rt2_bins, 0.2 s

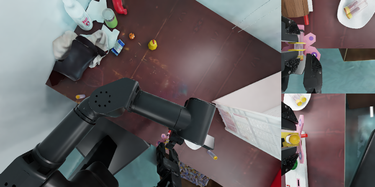R 309 -110 148, 26 7 -96, -35 94 -3, 35. L 344 -91 154, -43 -44 -78, -77 -27 58, 18. Camera 406 224 778, -4 -4 -100, 77 -63 0

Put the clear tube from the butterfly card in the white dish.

0 128 128 129 129 128 128 228 128 128 128 128 128 128 214
